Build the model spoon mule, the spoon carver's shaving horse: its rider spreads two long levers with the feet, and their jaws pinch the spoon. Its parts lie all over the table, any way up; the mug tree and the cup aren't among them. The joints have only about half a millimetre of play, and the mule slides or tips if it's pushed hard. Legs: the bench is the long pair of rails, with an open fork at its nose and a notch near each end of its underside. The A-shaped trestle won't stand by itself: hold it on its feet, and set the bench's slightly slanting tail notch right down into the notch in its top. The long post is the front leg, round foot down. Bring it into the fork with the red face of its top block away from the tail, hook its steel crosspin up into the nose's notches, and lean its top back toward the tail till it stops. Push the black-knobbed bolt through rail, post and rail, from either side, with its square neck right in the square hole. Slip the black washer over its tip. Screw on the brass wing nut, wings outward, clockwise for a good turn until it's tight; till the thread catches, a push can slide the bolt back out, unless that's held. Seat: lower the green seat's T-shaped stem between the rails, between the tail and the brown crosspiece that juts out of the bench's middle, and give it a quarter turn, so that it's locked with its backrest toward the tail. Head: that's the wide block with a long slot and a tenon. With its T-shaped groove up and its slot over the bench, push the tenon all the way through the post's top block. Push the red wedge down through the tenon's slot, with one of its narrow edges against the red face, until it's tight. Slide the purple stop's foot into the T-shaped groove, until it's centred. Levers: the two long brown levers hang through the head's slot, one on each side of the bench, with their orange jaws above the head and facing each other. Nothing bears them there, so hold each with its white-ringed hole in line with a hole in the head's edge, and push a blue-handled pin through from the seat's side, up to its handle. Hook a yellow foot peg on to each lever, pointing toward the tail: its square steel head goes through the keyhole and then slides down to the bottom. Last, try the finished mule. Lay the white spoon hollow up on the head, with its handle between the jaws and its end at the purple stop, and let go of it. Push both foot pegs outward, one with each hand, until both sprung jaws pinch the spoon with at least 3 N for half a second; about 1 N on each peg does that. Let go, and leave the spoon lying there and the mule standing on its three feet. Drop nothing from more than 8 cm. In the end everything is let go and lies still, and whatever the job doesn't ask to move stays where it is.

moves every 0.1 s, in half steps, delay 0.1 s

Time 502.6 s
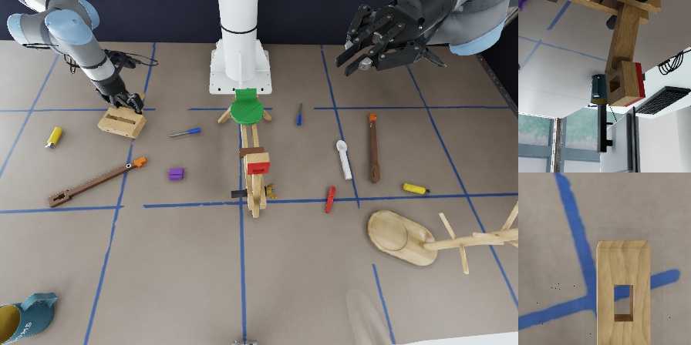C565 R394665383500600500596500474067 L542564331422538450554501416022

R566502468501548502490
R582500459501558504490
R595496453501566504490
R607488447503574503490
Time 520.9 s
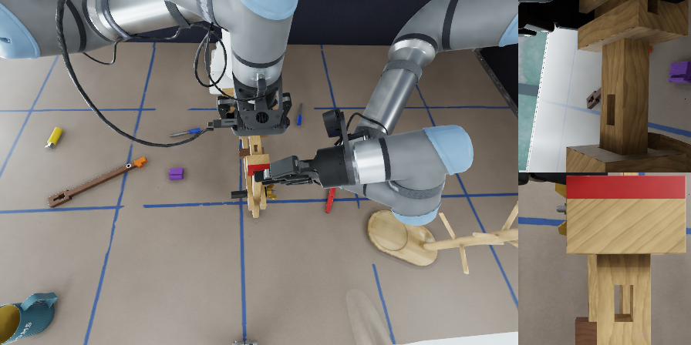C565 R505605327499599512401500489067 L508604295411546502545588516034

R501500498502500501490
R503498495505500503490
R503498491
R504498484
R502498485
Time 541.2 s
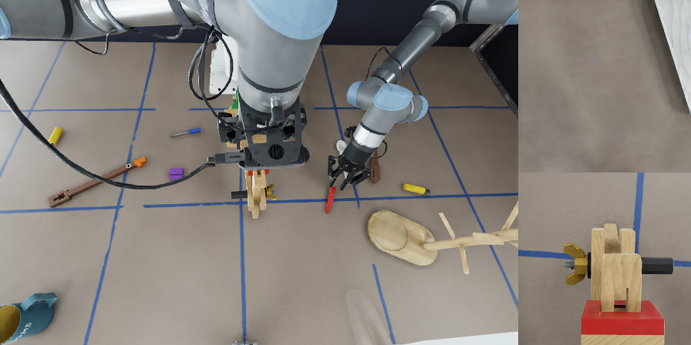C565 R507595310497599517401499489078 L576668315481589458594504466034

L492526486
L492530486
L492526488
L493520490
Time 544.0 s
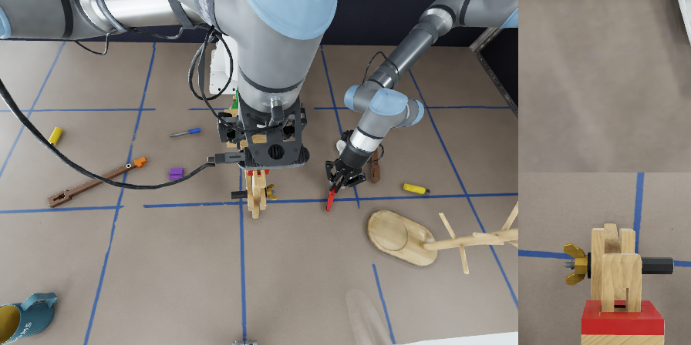C565 R507595310497599517401499489078 L574669312481589457594504466015

L507466502
L507470502
L506478500
L506486500
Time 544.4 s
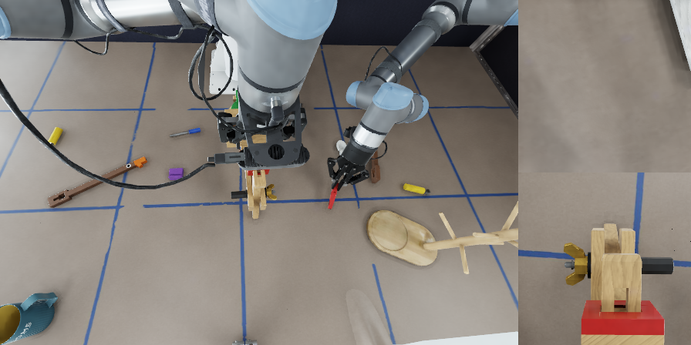C565 R507595310497599517401499489078 L574665313481589457594504466015

L504490499
L504494499
L504496499
L504498499
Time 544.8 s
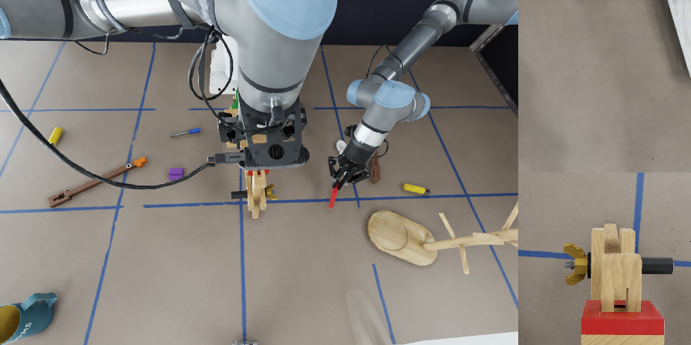C565 R507595310497599517401499489078 L574663313481589457594504466015

L504498499
L504498499
hold
hold
hold
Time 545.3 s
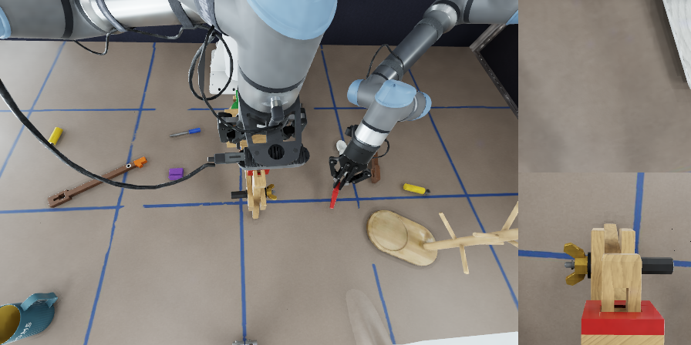C565 R507595310498599517401499489078 L575663313481588457594503466015

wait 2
R499500498499502496500
R496498493494504485500
R488492489490508472500
R476482488485512456500
R464464498482514445500
R451446517481514437500
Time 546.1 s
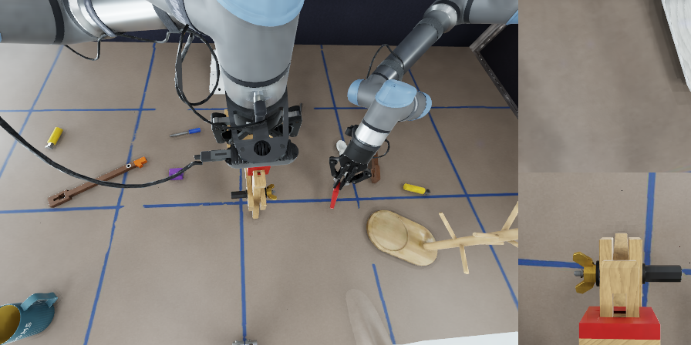C565 R507594308508599513401509491078 L575663313481588457594503466015

R440428537483512436500
R436422550487510441500
R444432550493506454500
R459450539495504470500
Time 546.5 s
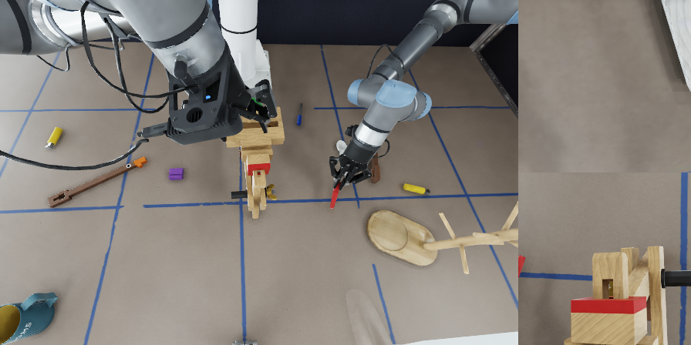C565 R501587311534594504406534495078 L575663313481588457594503466015

R474470526499502482500
R486484515499500490500
R492492507
R495498504
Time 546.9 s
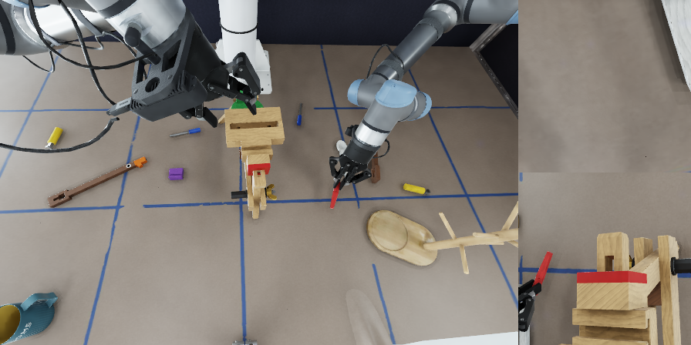C565 R497582315543590503410543496078 L575663313481588457594503466015

R498500501
hold
hold
hold
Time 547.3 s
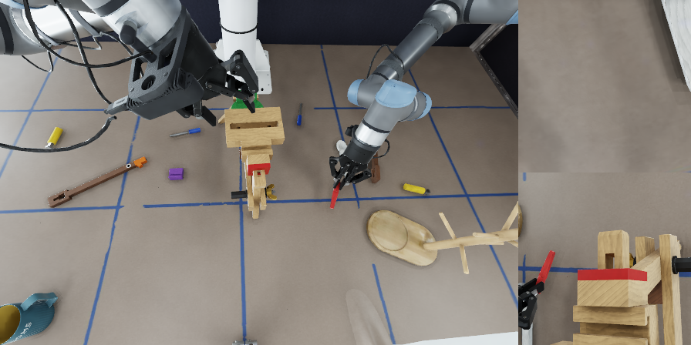C565 R497582315544590503410544495078 L575663313481588457594503466015

L498500499
L493496496501496504490
L487490491500492508490
L476482484502488514490
L468472476502482520490
L461460466502476529490
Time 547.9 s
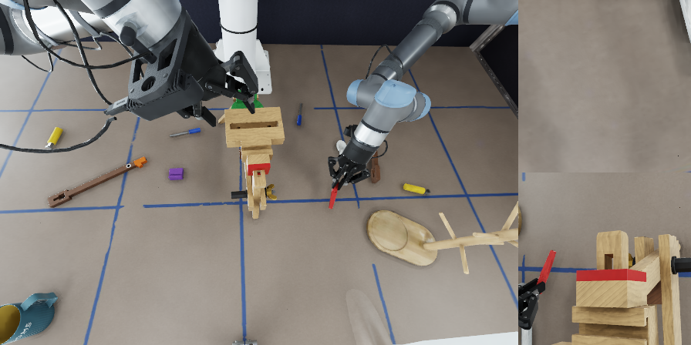C565 R496582315544590503410544496078 L573662312480588457595506468015

L451450460504472534490
L443440454504466541490
L435432450505464546490
L430422446509460550490
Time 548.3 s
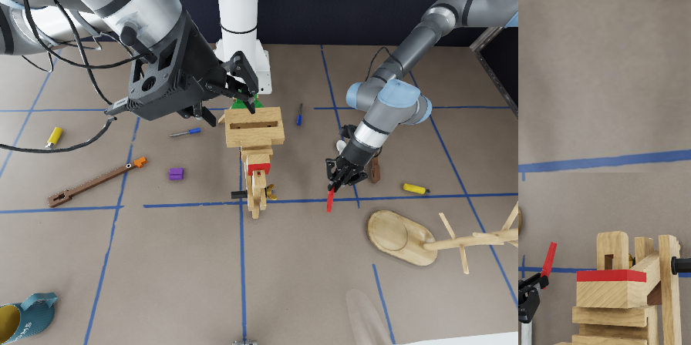C565 R497582315544590503410544495078 L567657308473586456596520479015

L425414443510458555490
L422404442513456559490
L420396442516456562490
L418386443519456565490
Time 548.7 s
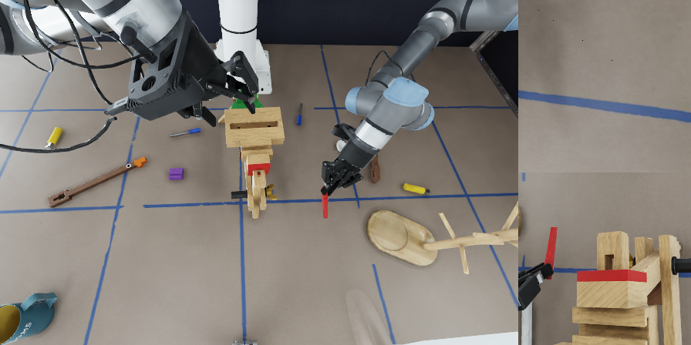C565 R497582315544590503410544495078 L557647302462580454591541497015

L416380443522458568490
L417372445527458569490
L418368449529460571490
L421362453533462569490
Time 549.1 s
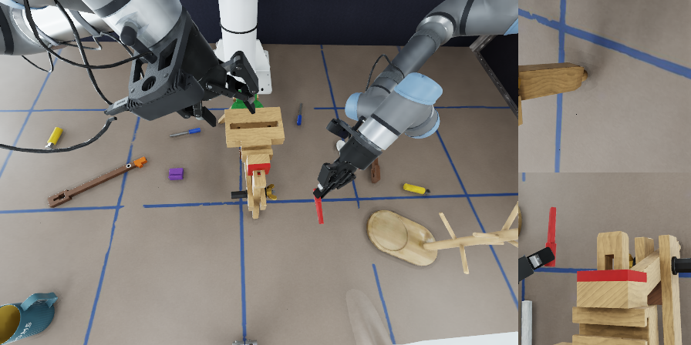C565 R497582315544590503410544495078 L547634295449572453575564517015

L424360456535466569490
L428358461537468568490
L431356464539472568490
L437356471540474565490
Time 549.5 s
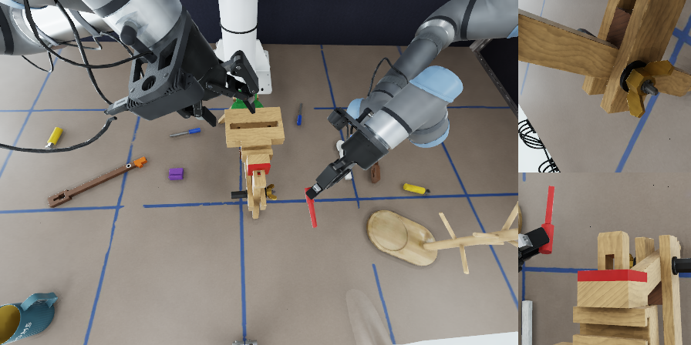C565 R497582315544590503410544495078 L537618290436562454549579537015

L441358476544478562490
L446360481544480558490
L452366485543484554490
L457370488543486552490
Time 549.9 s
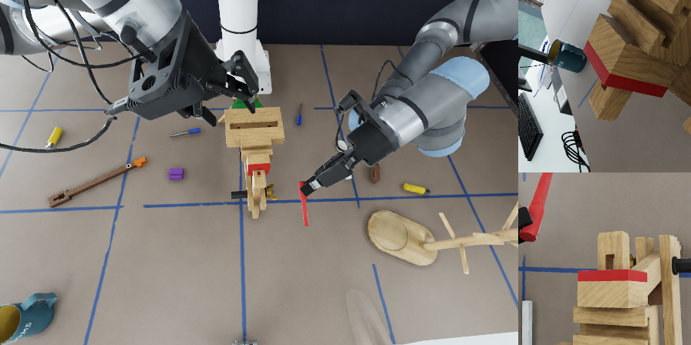C565 R497582315544590503410544495078 L529601287426551457523580555015

L462376492541490548490
L467384495540492544490
L470392498539494539490
L475400499537496535490
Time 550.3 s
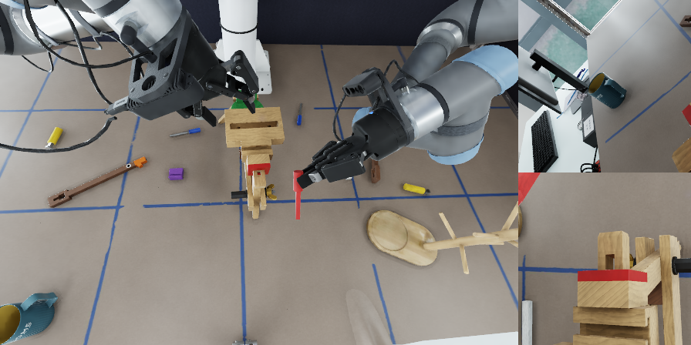C565 R497582315544590503410544495078 L524586287418542461504572569015

L480408502534496530490
L484418503531498526490
L488430503527498521490
L490442503522500518490
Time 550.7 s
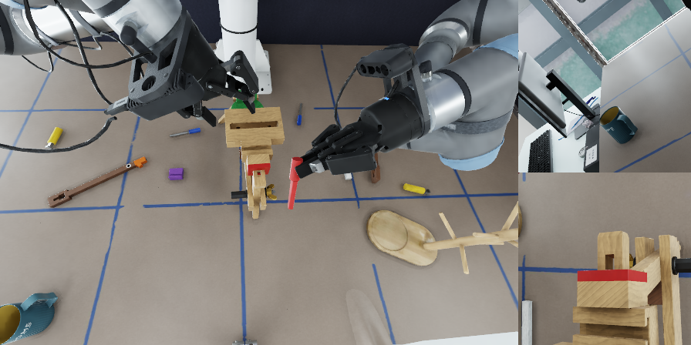C565 R497582315544590503410544495078 L521575287413536466494561579015

L494454502517500514490
L496466501511500509490
L499476498508500506490
L501484498
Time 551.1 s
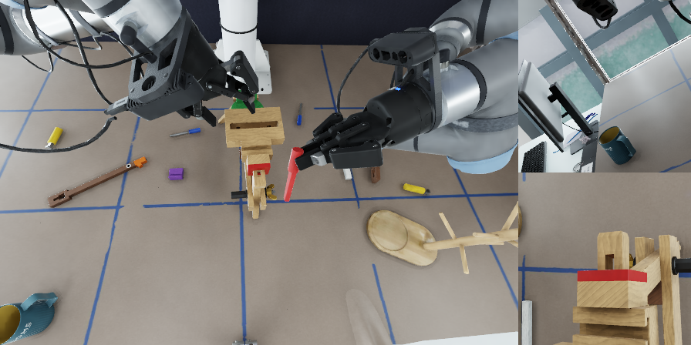C565 R497582315544590503410544495078 L520570288411534469491554584015

L501490498
L501494498
L503494497
L503496497
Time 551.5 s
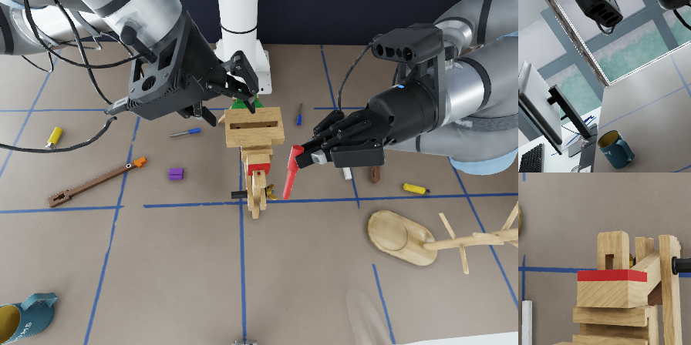C565 R497582315544590503410544495078 L520569288411533469490552585015

L503496497
L502498499
hold
hold
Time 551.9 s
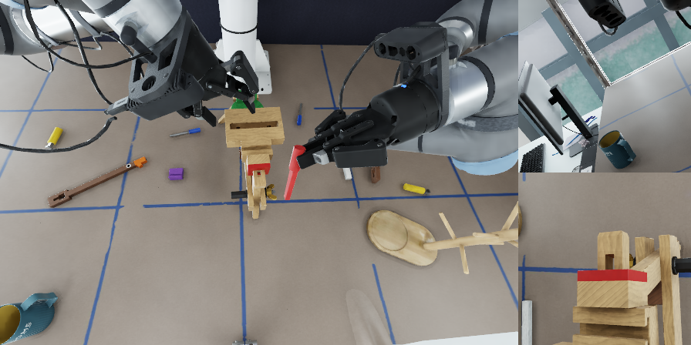C565 R497582315544590503410544495078 L520568287411533469490552585015

hold
L498504501502500501490
L494508500508500506490
L489516499519500513490
L481524499531502520490
L476532503543504527490
L471540509553506532490
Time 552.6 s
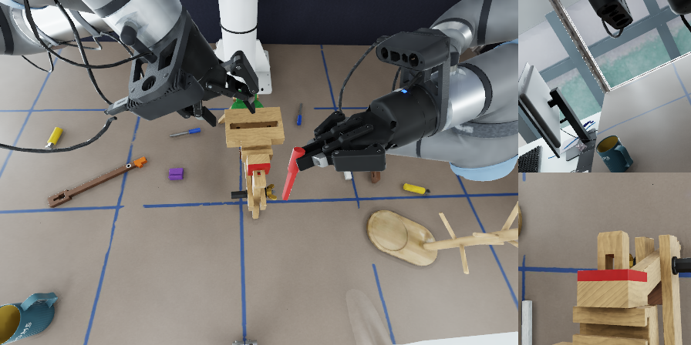C565 R497582315544590503410544495078 L519569287409531471488546588015

L473546514561508536490
L475548522567510536490
L479548529569512534490
L486544536567514530490
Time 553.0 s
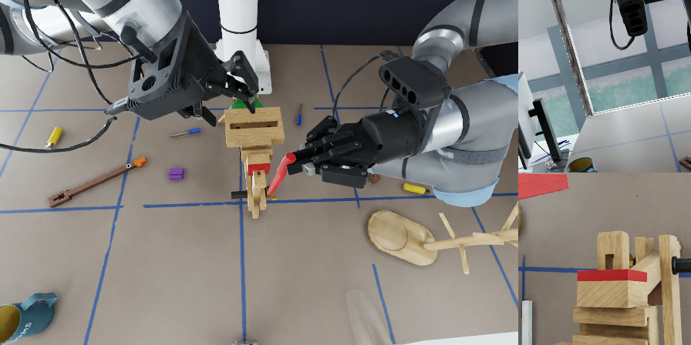C565 R497582315544590503410544495078 L517574288405523480485522596015

L491540538562514527490
L494534537552512522490
L496526530540510515490
L496518522526508509490
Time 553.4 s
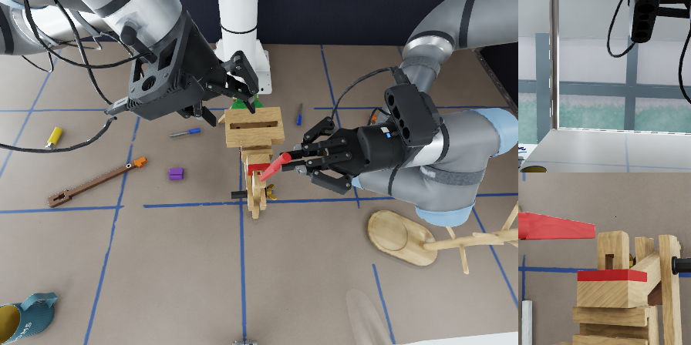C565 R497582315544590503410544495078 L516578292402515490489495599015

L496512514516504506490
L497508509509504503490
L495506506
L495506506
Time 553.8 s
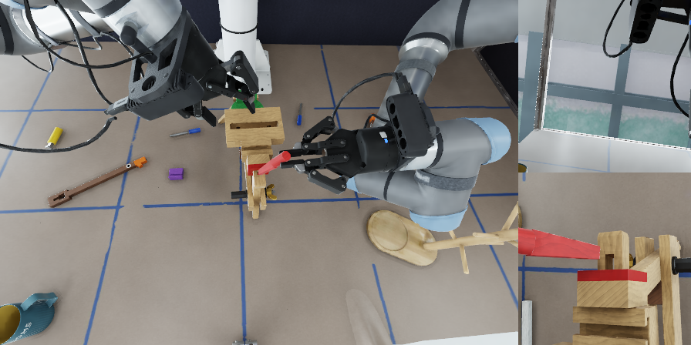C565 R497582315544590503410544495078 L516580293401513493492487599015

L495504504
L497504503
hold
hold
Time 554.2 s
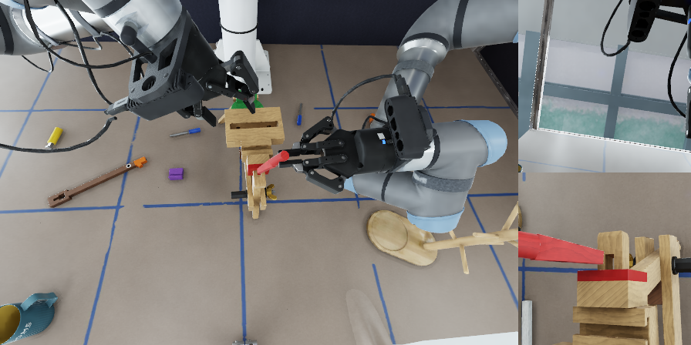C565 R497582315544590503410544495078 L515580294401513495493485599015

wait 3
L500502500
L500508500
L501514502
L501518502
L501518502
